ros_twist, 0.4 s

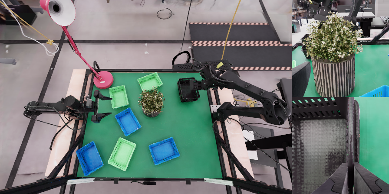R 174 -314 109, 31 23 -92, 10 -97 -21, 5. L 8 219 197, 6 -100 0, -100 -6 -4, 79. Camera -251 7 922, 40 2 -92, 1 -100 -1

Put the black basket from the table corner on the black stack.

right_twist: {linear: {x: 0.000, y: 0.001, z: -0.023}, angular: {x: 0.00, y: 0.00, z: 0.00}}
right_gripper: {position: 0.000}
left_twist: {linear: {x: 0.000, y: 0.000, z: 0.000}, angular: {x: 0.00, y: 0.00, z: 0.00}}
left_gripper: {position: 0.079}
